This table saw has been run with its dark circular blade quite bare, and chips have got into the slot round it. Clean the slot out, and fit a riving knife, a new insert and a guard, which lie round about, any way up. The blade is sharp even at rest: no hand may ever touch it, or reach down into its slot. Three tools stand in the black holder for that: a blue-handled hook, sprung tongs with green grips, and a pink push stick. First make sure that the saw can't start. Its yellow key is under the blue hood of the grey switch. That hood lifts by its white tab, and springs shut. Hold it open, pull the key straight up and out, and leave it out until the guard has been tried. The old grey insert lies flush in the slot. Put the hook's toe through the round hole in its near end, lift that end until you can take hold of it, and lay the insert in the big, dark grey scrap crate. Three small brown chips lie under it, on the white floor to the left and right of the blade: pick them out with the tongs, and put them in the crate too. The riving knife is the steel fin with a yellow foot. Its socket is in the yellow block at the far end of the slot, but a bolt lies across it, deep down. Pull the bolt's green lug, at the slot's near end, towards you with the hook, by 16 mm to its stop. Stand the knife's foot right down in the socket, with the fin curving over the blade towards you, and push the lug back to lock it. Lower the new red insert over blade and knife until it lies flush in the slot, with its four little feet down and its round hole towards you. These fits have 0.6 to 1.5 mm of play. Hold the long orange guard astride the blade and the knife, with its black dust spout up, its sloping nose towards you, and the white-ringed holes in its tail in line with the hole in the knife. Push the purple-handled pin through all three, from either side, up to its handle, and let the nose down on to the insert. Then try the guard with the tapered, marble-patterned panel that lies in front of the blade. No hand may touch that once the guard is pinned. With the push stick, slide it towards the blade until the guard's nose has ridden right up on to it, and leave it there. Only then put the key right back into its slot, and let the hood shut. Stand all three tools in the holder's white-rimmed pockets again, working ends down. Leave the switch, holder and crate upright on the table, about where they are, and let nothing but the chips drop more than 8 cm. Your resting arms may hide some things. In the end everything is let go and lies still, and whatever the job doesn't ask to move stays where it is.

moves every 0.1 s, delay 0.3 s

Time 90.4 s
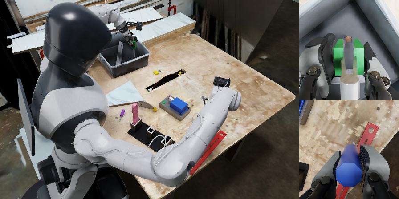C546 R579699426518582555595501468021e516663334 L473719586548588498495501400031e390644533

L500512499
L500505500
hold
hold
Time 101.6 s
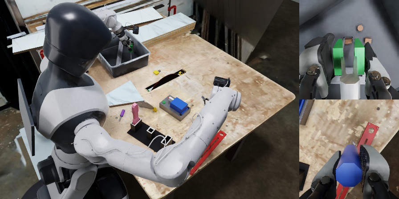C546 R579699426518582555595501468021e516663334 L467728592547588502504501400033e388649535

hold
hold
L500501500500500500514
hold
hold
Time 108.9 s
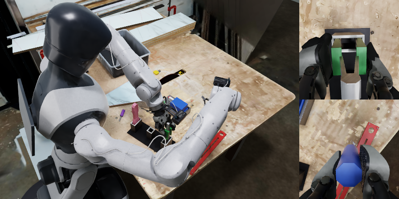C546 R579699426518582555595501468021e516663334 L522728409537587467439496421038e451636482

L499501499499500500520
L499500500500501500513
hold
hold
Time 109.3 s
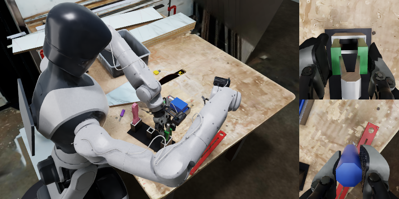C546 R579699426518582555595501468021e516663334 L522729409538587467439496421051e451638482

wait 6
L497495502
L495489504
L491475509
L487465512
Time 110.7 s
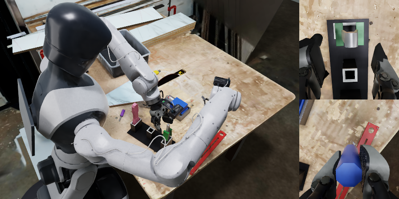C546 R579699426518582555595501468021e516663334 L517719413537587467439496421058e446632488

L497500559500488488500
L494502564499487487500
L486506566497489486470e459505545
L480509563495492485470
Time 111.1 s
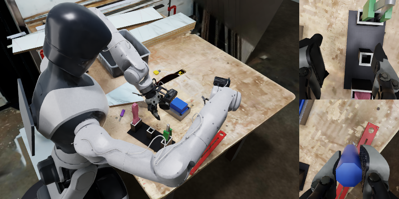C546 R579699426518582555595501468021e516663334 L516712429551581472448504414058e435626500

L473515562493494486481
L470517559491496485500
L463525553490497485500
L458532548490497486500
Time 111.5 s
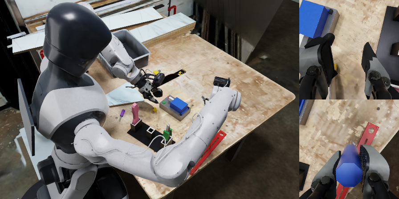C546 R579699426518582555595501468021e516663334 L510714458574562476463510408029e415632519

L453540536490498488500
L452544528490498489500e456547517
L455544519491498491500e467543511
L460541518493498492500
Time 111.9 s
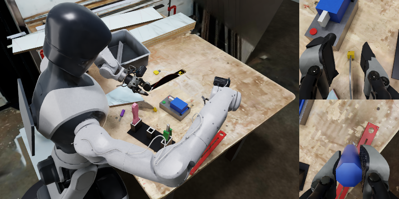C546 R579699426518582555595501468021e516663334 L497722475586541471465507407029e396644532

L467533513495499494500
L473529511496499496500
L483519507497499497500
L489514505
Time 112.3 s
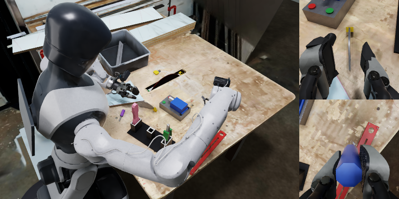C546 R579699426518582555595501468021e516663334 L480736482592523467466502406029e384659537

L495505503
L499502502
L500501502e505499500
L500501502
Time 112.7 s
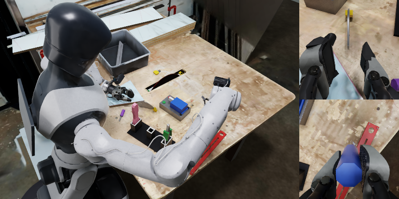C546 R579699426518582555595501468021e516663334 L474743484593519467467500406029e383664537

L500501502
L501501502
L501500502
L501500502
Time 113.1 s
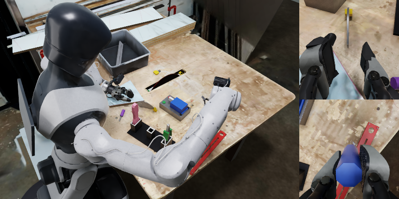C546 R579699426518582555595501468021e516663334 L473743484593519467467499406029e385664537

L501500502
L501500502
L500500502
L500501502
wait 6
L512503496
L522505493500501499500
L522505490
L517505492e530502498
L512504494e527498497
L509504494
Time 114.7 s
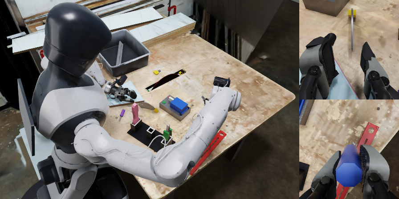C546 R579699426518582555595501468021e516663334 L479744483593518467467500406029e390666537

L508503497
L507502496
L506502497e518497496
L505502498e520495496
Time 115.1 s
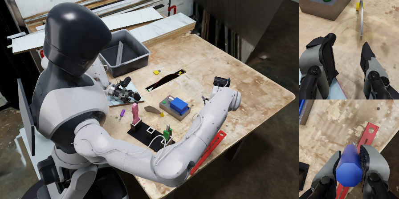C546 R579699426518582555595501468021e516663334 L484746481593518467466500406029e400666536

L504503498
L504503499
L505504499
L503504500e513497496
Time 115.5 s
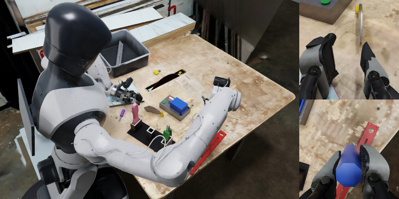C546 R579699426518582555595501468021e516663334 L487746479593517467466500406029e405666535

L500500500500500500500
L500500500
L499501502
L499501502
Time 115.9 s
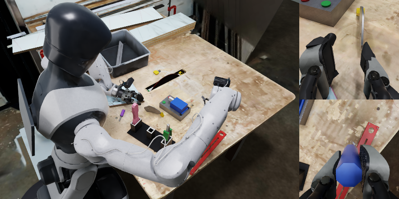C546 R579699426518582555595501468021e516663334 L489746479593517467466500406029e408665535

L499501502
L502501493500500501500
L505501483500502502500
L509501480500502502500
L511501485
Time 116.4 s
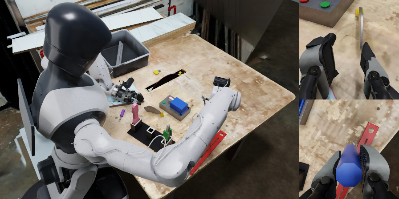C546 R579699426518582555595501468021e516663334 L489746479593517467466500406029e410665534

L507501491e517497493
L507502495e518495492
L509502496
L509501497
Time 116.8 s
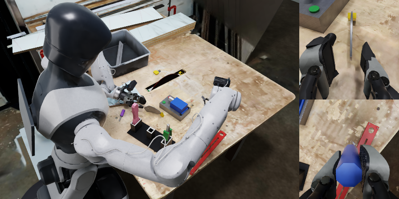C546 R579699426518582555595501468021e516663334 L492746473592518466465499406029e414666533

L505501498
L504501498e511496494
L504501497e514495493
L505501497
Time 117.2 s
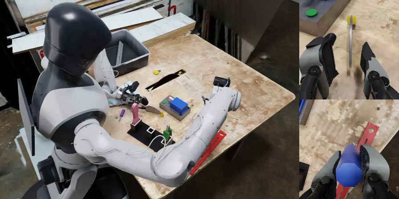C546 R579699426518582555595501468021e516663334 L496747472592518466465500406029e420665530

L505502498
L505501498
L504501497
L502501499500501500472e509496495
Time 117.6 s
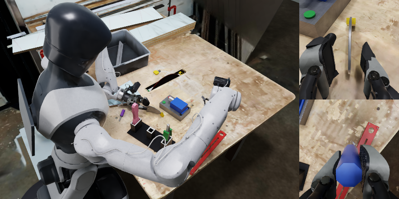C546 R579699426518582555595501468021e516663334 L497747471592518466465500406029e423665528

L501501500500501500471e508495495
L500500500500501501484
hold
hold
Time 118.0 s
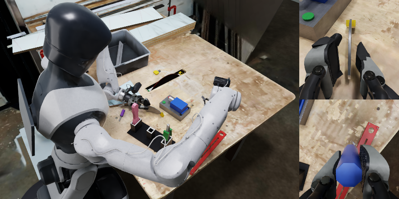C546 R579699426518582555595501468021e516663334 L499747470592518465465500406010e425665527

hold
hold
hold
hold
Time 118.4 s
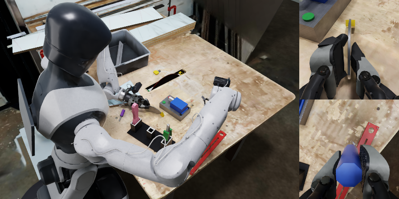C546 R579699426518582555595501468021e516663334 L499747470592519465464499407004e426663527

hold
L500494500
L500488500
L501473501
L501462501
L500457509501498500498
L499459516501496503498
L498463532501492506498
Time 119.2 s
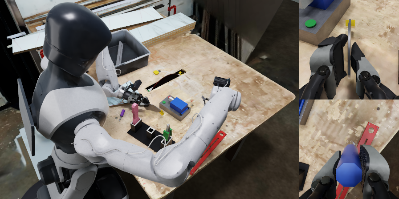C546 R579699426518582555595501468021e516663334 L499739470591520465464499407004e421655527

L499465544502490508498
L511472550502486508498
L524475549502483507498e473482497
L537482546502482505498e492495499
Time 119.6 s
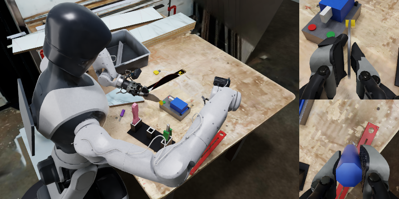C546 R579699426518582555595501468021e516663334 L497727479592528472472497404004e412641528

L548483546502481503498
L551488544502481504498
L551489543502481504498
L550490543502481504498e530508493
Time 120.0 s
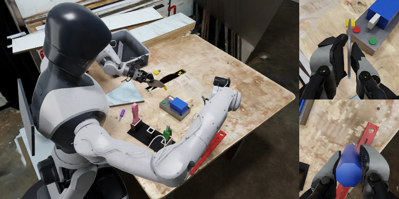C546 R579699426518582555595501468021e516663334 L507720500592540496498497400004e404633526

L549492544501481505498e532510492
L544498548498482508498
L540502552497483510498
L533507556496485512498
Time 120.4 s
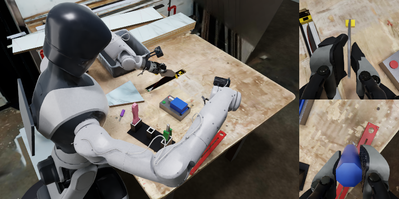C546 R579699426518582555595501468021e516663334 L527717519585548523527500404004e415634523

L528512555494487513498
L521513552494488513498
L517513548494489512498
L513514536496492508498
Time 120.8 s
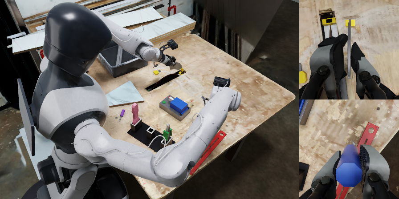C546 R579699426518582555595501468021e516663334 L542721542565566538550501413004e431641516

L510516528497494506498
L505524515498497504498
L503528508
L500524502
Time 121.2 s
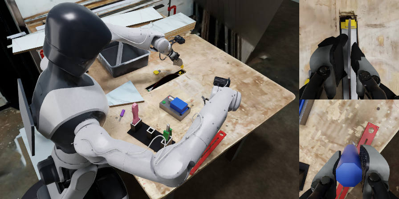C546 R579699426518582555595501468021e516663334 L546726556551577539558502419004e442651510

L500515501
L501504501
hold
hold
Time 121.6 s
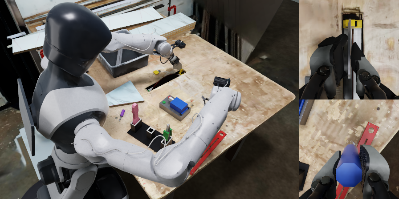C546 R579699426518582555595501468021e516663334 L547736559548579538560502420004e446661508

L501498501
L501498501
L501499501
L501499501
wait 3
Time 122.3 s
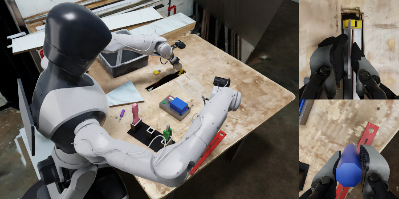C546 R579699426518582555595501468021e516663334 L547737559549578539560502420004e446662508

L501501500
L502503498500500499498
L502504497
L500503498
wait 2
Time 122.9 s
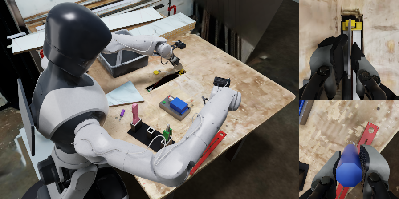C546 R579699426518582555595501468021e516663334 L548737559550578539560502420004e446663508

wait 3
L500502500
L501504500
L501506499
L500506499
L500506499
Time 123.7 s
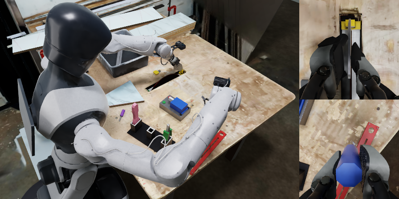C546 R579699426518582555595501468021e516663334 L548738558550578539560502420004e446663508

L501506499
L500505499
L500502500
hold
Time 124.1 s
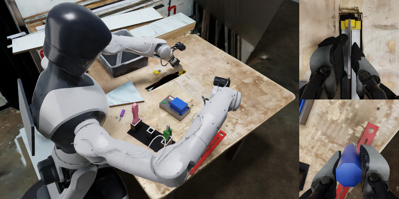C546 R579699426518582555595501468021e516663334 L548740558550578539560502420004e447664507

hold
L500504500
L500507500
L500508500
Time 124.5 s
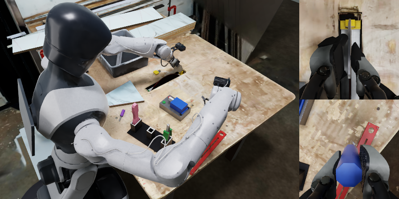C546 R579699426518582555595501468021e516663334 L548741558550578539560502420004e447665507

L500505500
L500504500
L500505500
L500506500
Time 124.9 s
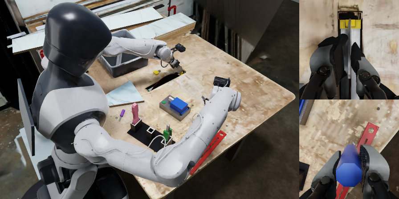C546 R579699426518582555595501468021e516663334 L548743558550578539560502420004e447667507

L500506500
L500503500500500499523
L500501500500500499523
L499501500500500500516
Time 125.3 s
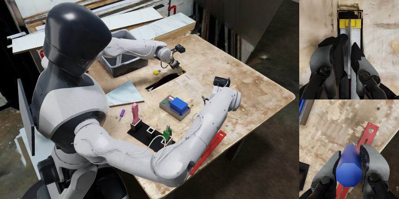C546 R579699426518582555595501468021e516663334 L548745558550578539560502420004e447668507

hold
hold
hold
hold
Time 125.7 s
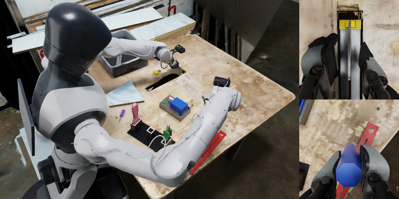C546 R579699426518582555595501468021e516663334 L548745558550577539560501420025e447668507

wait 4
R495501504 L498494499
R490502507500498501490 L496489497
R476505516499495501490 L491475493
R465508522498493502490 L486465489
R451510532498490504490 L476463491500506497500
R445512536498489504490 L466468494500511494500
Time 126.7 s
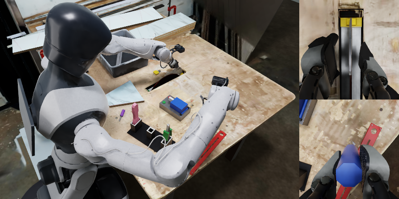C546 R576700428517582555595502469021e516663334 L546742557550577539560502420025e445663509

R441512540498486504490 L449475498501514493500
R441511541498485505490 L441476498501517492500
R443509544498485506490 L436478498501518492540
R444507546498484507490 L436477500501518491540
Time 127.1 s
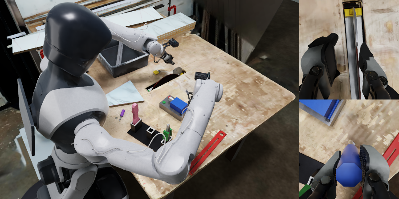C546 R557703441505584554598506482021e517663338 L535729555558574534551500414025e430645518

R446505548498482508490 L436477499501518490529
R448503549499481508490e506506552 L436476501501517490510
R450503551500483507490e502507555 L438476500501517491500e411526504
R450504552500484507490 L440475502501516490500e412543499
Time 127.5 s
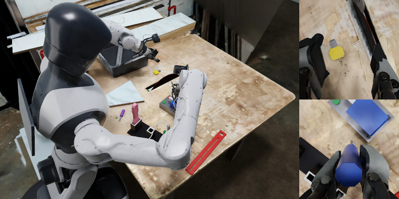C546 R534707458485585551599515504021e520662351 L510720554575564517525498403060e398636528

R455506554500488504490 L449477501500514490500
R459508556500493500490 L456479501500513491500
R463511559501500495490 L466482502501510493500
R467513561501505492490 L470488508502506496500
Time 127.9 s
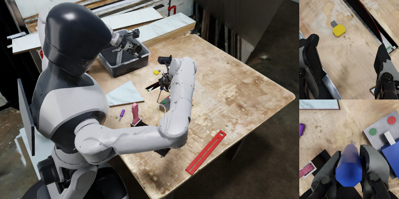C546 R514708478466583545594524526021e520664372 L484712553584555497498498400066e365644529

R471514558501507490490 L479492504501505498500
R475514556502509488490 L485496505501502499500
R480513547502508489490e475505540 L493497503
R482512538501506491490e475508535 L497500502
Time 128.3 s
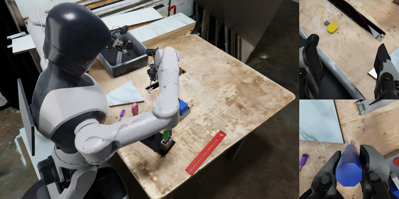C546 R502712502474584547596516523021e514664393 L471705552587547484483499402066e355643524

R487518524501504496490
R491524513
R498523504
R499516501
